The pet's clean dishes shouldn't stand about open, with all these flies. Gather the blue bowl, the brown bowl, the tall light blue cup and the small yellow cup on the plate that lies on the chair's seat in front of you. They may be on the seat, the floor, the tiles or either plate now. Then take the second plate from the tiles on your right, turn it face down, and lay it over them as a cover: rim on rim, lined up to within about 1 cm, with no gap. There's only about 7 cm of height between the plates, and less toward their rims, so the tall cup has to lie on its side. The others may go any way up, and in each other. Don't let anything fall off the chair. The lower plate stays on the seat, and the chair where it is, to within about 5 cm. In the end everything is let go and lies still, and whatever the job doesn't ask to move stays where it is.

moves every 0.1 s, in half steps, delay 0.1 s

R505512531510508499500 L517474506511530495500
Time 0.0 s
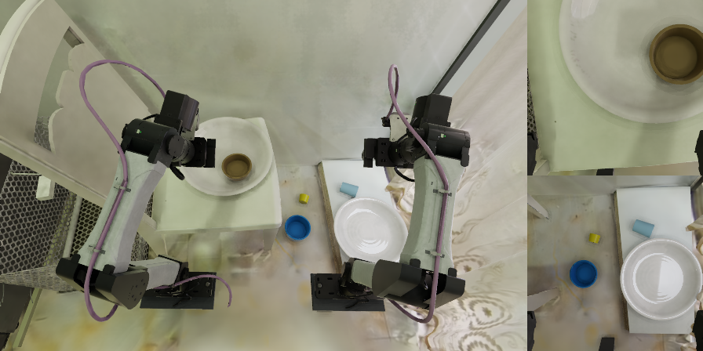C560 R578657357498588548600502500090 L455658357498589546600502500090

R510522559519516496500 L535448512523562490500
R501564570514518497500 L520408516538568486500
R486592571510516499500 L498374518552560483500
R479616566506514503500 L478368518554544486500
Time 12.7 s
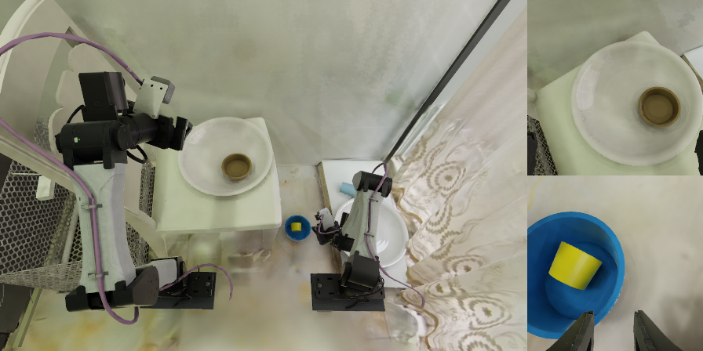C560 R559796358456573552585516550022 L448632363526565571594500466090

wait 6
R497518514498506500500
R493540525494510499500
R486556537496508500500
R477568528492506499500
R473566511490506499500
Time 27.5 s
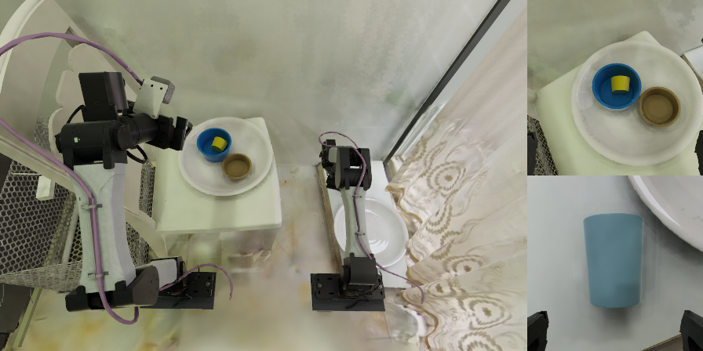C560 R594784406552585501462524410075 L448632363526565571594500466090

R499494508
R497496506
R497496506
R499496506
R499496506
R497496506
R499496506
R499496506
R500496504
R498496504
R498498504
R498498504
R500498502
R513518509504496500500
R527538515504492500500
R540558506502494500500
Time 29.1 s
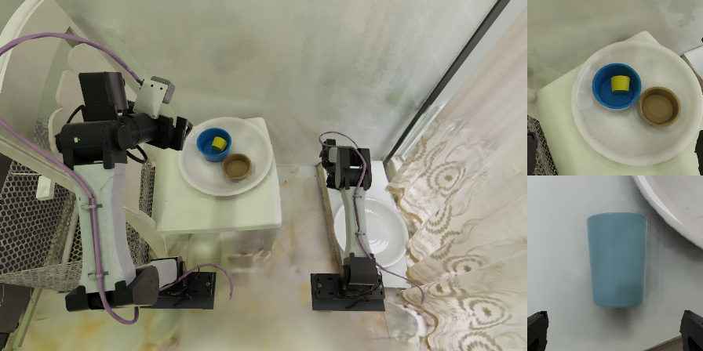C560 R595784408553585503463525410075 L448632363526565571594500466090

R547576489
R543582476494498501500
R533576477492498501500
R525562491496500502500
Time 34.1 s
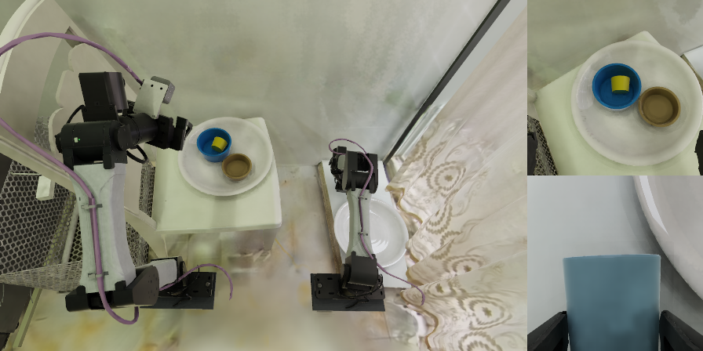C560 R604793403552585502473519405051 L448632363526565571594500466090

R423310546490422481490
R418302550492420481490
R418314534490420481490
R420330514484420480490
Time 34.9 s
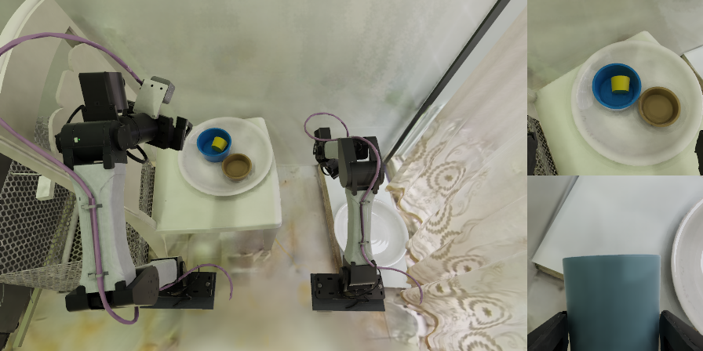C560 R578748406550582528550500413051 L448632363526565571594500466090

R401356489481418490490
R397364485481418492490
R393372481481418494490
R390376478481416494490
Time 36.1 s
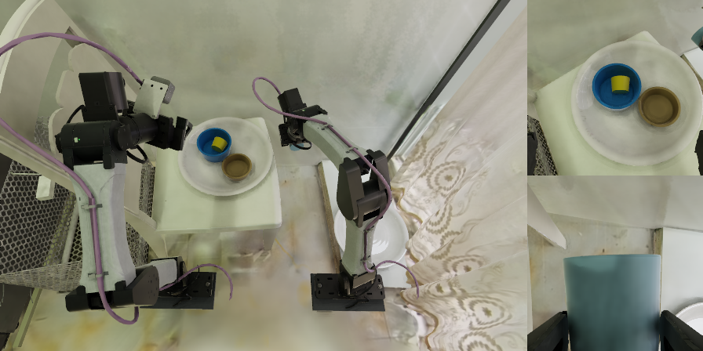C560 R526697403502588547598488518051 L448632363526565571594500466090

R339456461488420515490
R339470465488422515490
R346472488500434518490
R352464509512444521490
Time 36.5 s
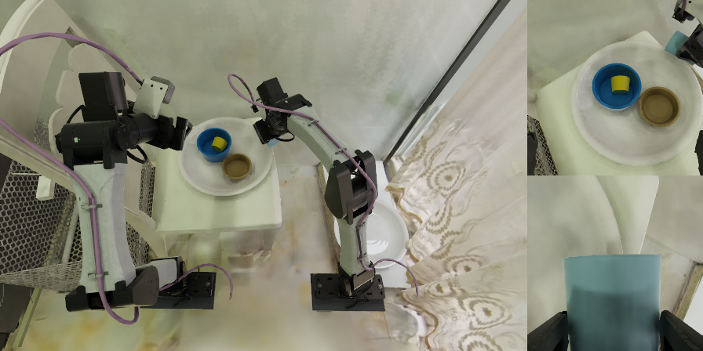C560 R502690401480589540585495553051 L448632363526565571594500466090

R388486512512462519490
R417512509510474515490
R452544495503484510490
R473562489499490506490
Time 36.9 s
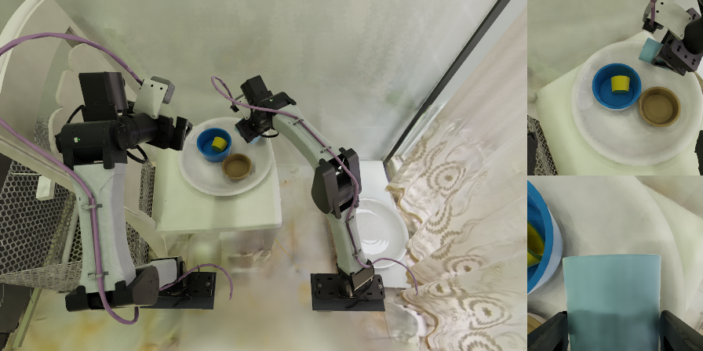C560 R488691402468587538574498567051 L448632363526565571594500466090

R482564482496492504490
R484546482498494504490
R479516492501494508490
R476500495503494510490
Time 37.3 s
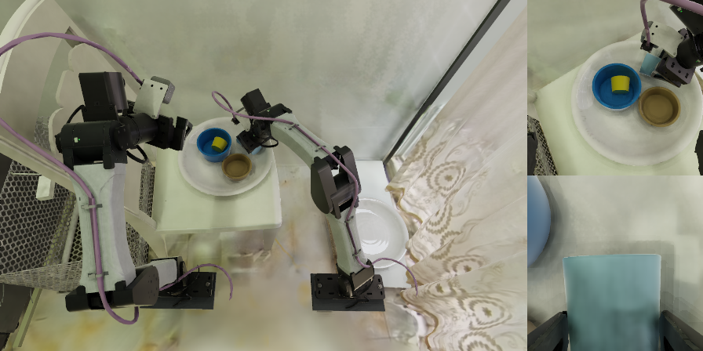C560 R489703400470589533573499568051 L448632363526565571594500466090

R478494496503494508490
R481494494503496506490
R481494494501496506490
R481494494501496506490
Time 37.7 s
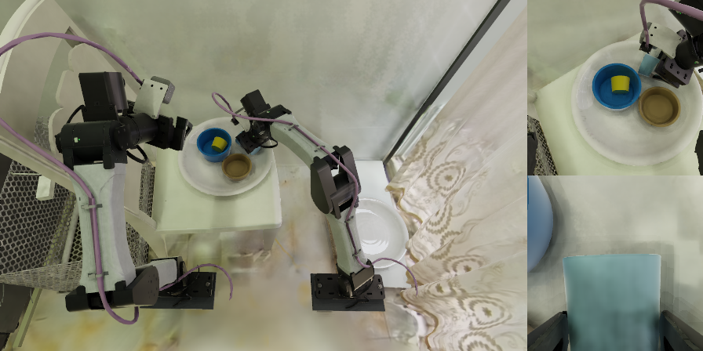C560 R489703400469589534573499569051 L448632363526565571594500466090

R485492494501496506490
R486494495501496506490
R490492497
R494490497
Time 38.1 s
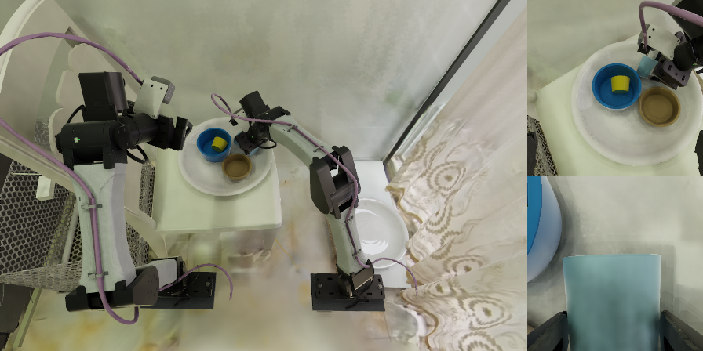C560 R487703400467588534572500570051 L448632363526565571594500466090

R498490496
R500492498
R502490498
R502492498
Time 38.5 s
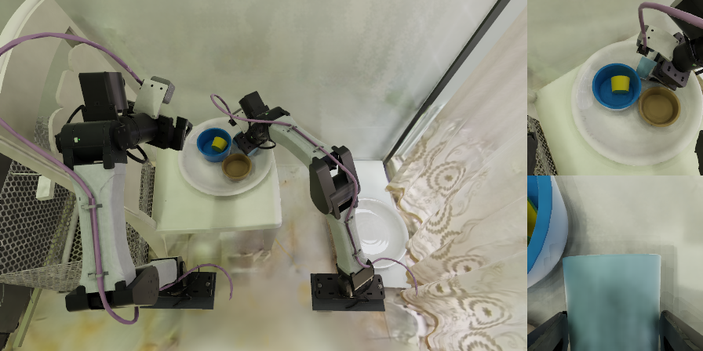C560 R486704399466588533571501570051 L448632363526565571594500466090

R502492498
R502492500
R502492500
R502492500
R502492500
R502494500
hold
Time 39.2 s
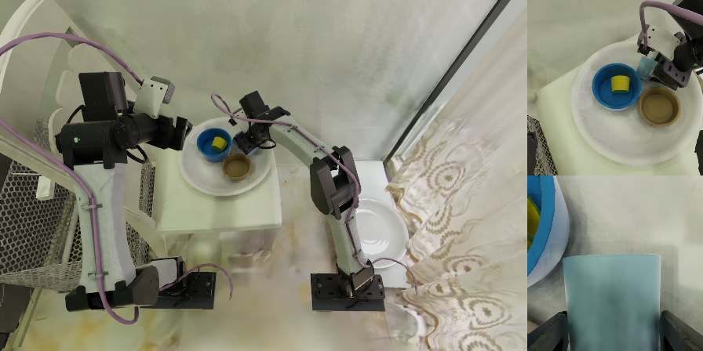C560 R486703399466588533571501570051 L448632363526565571594500466090

hold
hold
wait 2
R500502500500500498514
R502502502500500498514
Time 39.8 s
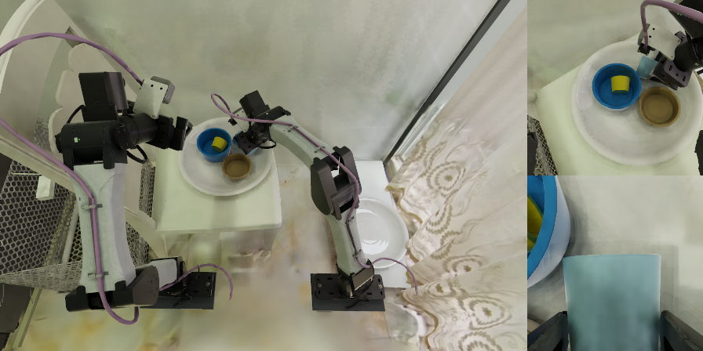C560 R486702399466588534571501570052 L448632363526565571594500466090

R502502502500500498511
hold
hold
hold
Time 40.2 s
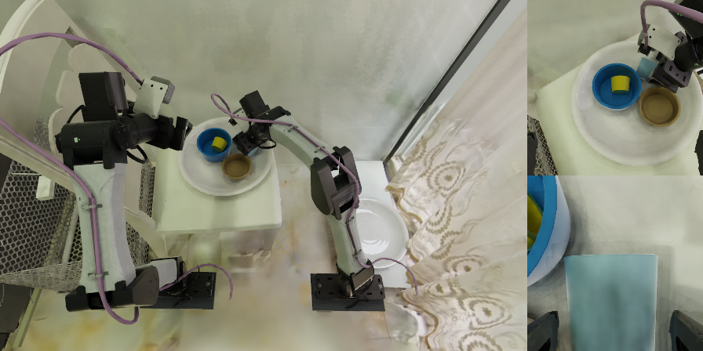C560 R487702399466588533571501570063 L448632363526565571594500466090

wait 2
R511482487496502496500
R525466472491500493500
R532436479499502492500
R537408494511504495500
R558416506519508490500
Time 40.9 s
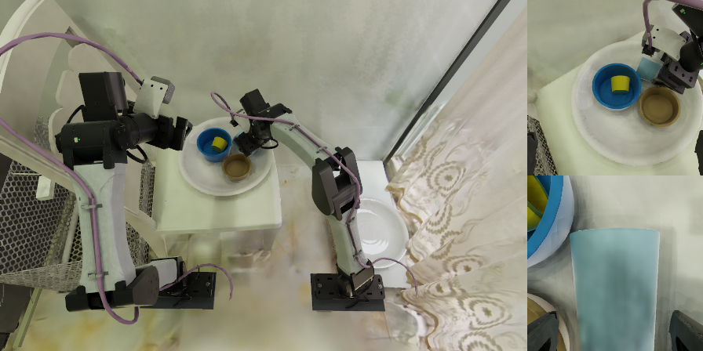C560 R489699396469590530571501570063 L448632363526565571594500466090

R577440510522512484500
R614486506517518472500
R643526501510522463500
R661544501508526459495
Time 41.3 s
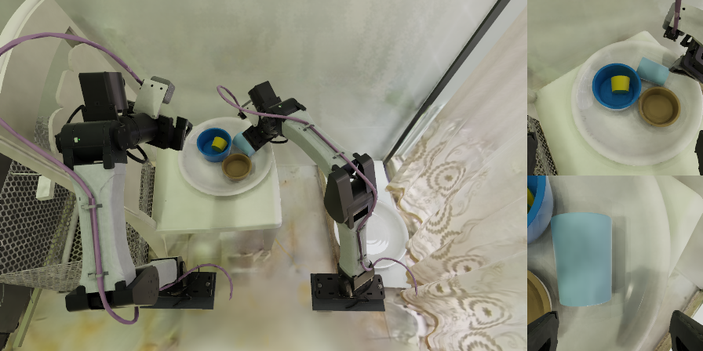C560 R500689395477589540574489567063 L448632363526565571594500466090

R665540503512530459495
R665536503516534459494
R660536505520540462500
R649554500518544462495
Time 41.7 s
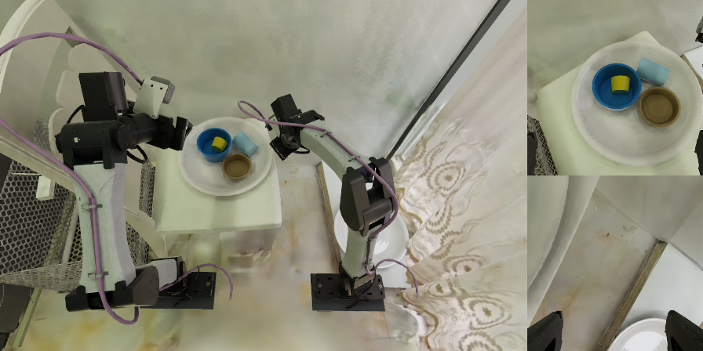C560 R525698393502590543578472556058 L448632363526565571594500466090

R640572493516550461500
R624594483512554461494
R615608476510556463500
R604626471506558462495
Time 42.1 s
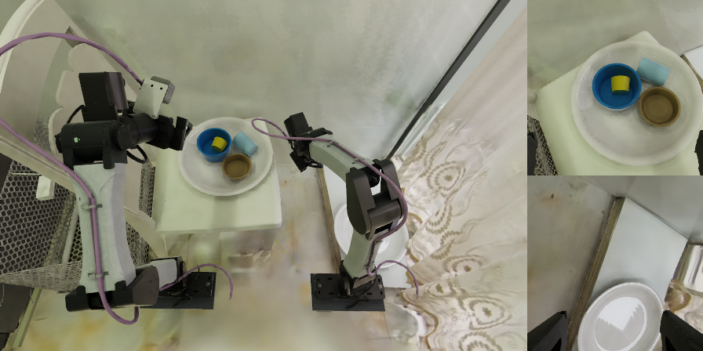C560 R545710389529586542580455538051 L448632363526565571594500466090

R599646460500560462500
R592654447496562461494
R587652439496562459500
R581646434494562459494
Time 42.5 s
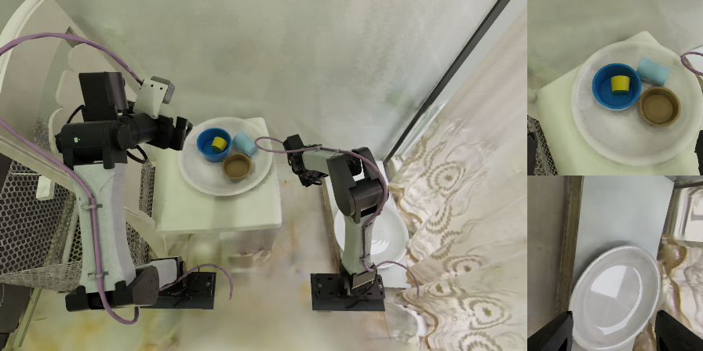C560 R557732383553580529578441520045 L448632363526565571594500466090

R578642430492560457500
R569632435492558457495
R565624433491556455500
R559624434487550454495
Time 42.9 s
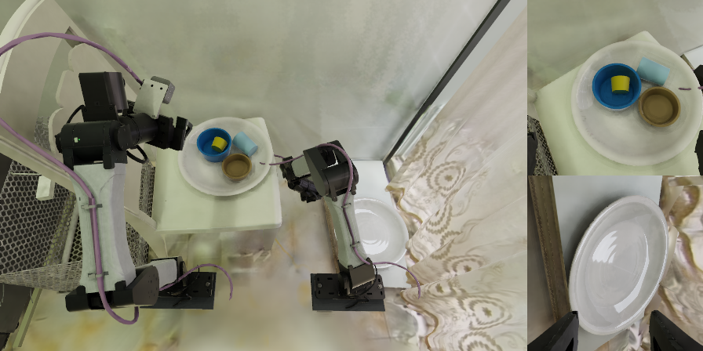C560 R565758375571571507570429504039 L448632363526565571594500466090

R555624433485546456500
R548612443486538460500
R546598449487532466500
R538570460489522473500
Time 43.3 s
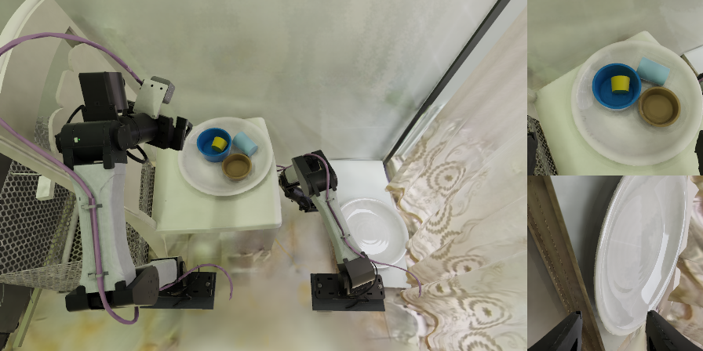C560 R569782372579560488560420491036 L448632363526565571594500466090

R534552467490516479500
R532522465488510481500
R528504461486506482500
R529494457484502484500
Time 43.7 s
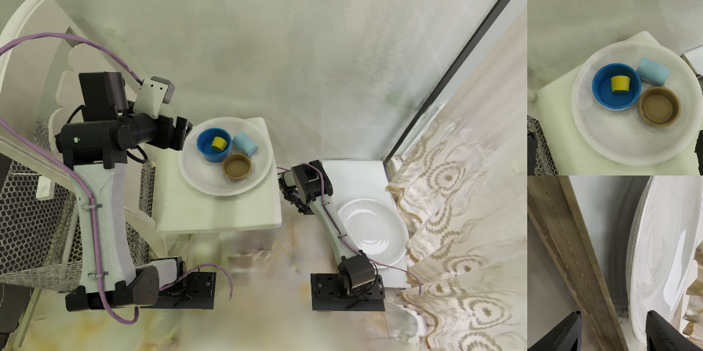C560 R570791373580557483555418485036 L448632363526565571594500466090

R528494459486502484500
R528498461485500486500
R528498461485500486500
R526498463485500488500
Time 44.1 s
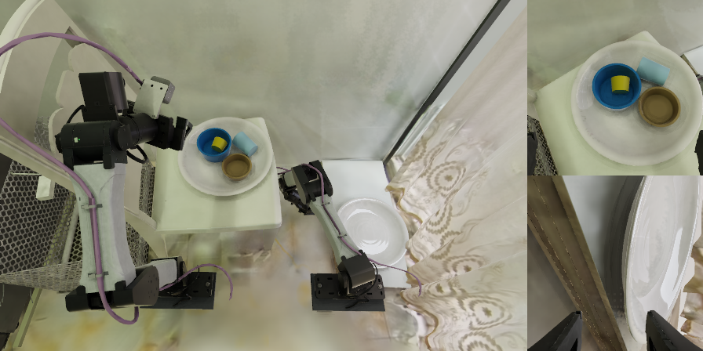C560 R571791372581556483554417485036 L448632363526565571594500466090

R519500468487500491500
R510498481492500495500
R503496494
hold
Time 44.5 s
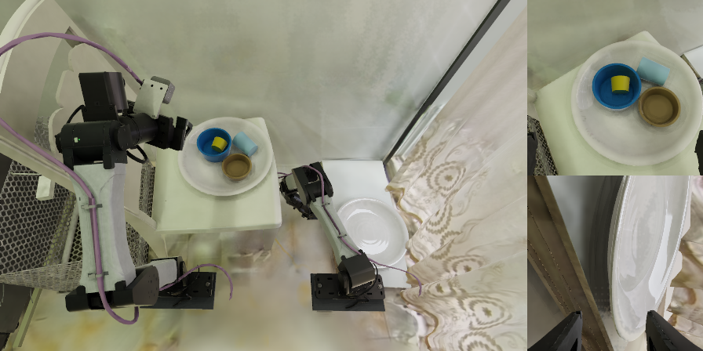C560 R574791367584551479550414490036 L448632363526565571594500466090

R497498506
R495498508
R495498508
R495498508
R497498508
R497498508
R497498508
R497498506
R497498506
R497498506
R497498506
R497498506
R497498506
R497498506
R511514509506498503500
R525532511512494503500
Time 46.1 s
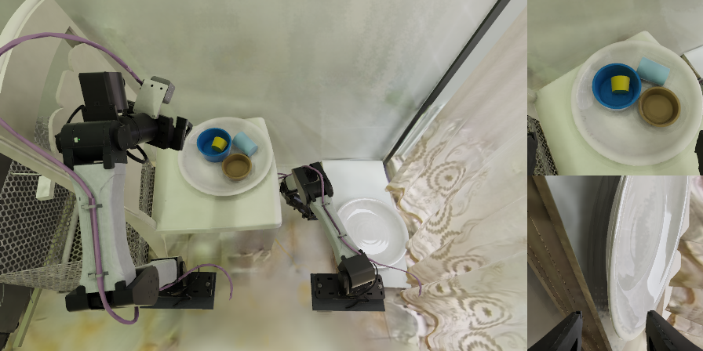C560 R574791367584551479550414490036 L448632363526565571594500466090

R542538498508494503500
R552536485502496498500
R550530487
R543526492500496498500
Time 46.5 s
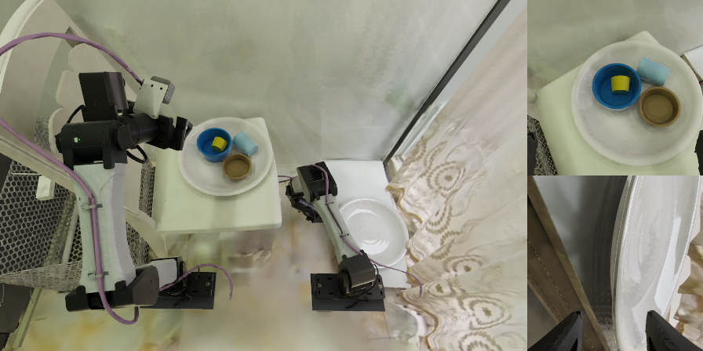C560 R580795365583552480551415488036 L448632363526565571594500466090

R538524484496498498500
R537520478494500497500
R526514481494500495500
R516512480494498495500
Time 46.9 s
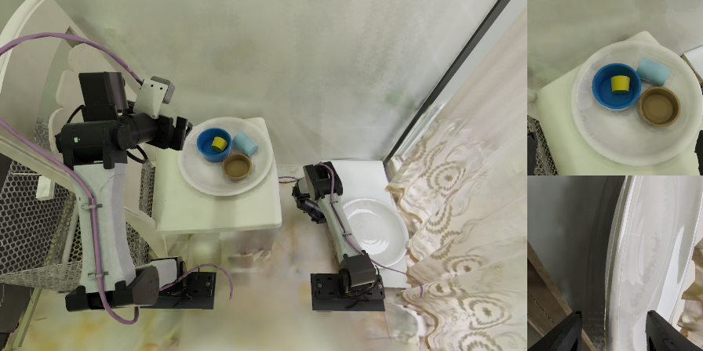C560 R585797365582553479551415487036 L448632363526565571594500466090

R510512483494496495500
R506512485494496497500
R506512483494496497500
R506510483494496495500
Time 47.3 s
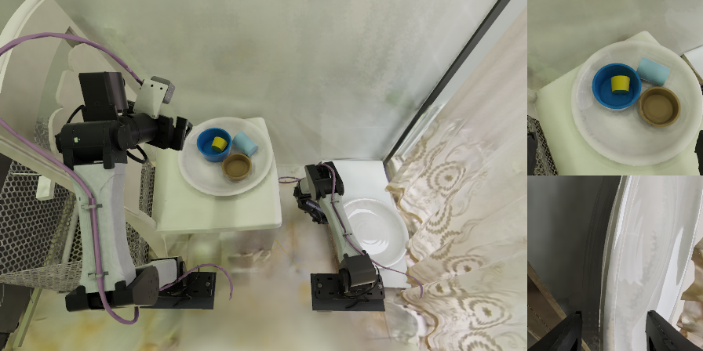C560 R586797365582553479551415487036 L448632363526565571594500466090

R506510483494498497500
R506510485
R504510484
R503508486
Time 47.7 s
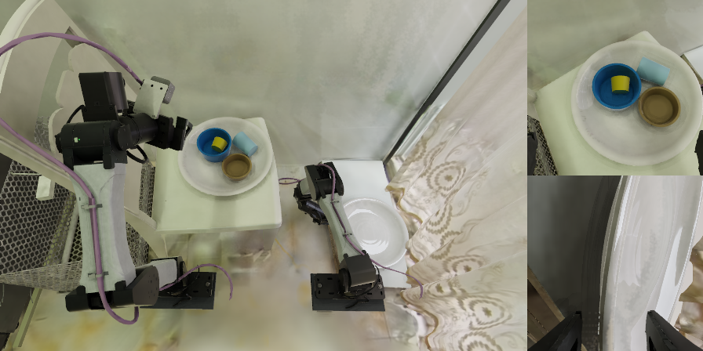C560 R587798364583552480550414489036 L448632363526565571594500466090

R501504492
hold
hold
hold
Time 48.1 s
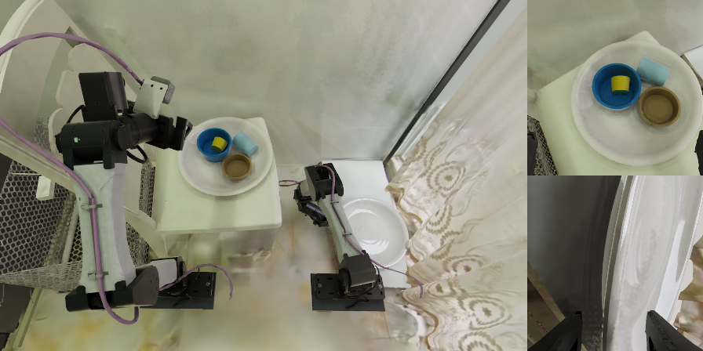C560 R587799362583551479550414490036 L448632363526565571594500466090

R500500502502500500465
R500500502502500500465
R500500502500500500486
R498502500498500502493
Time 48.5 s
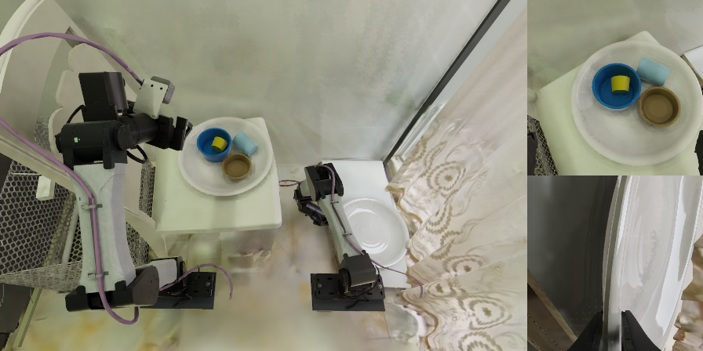C560 R587798362584551479549414488008 L448632363526565571594500466090

R498502500498500502493
R498502500498500502493
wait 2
R482494502
R467488505
R453480503
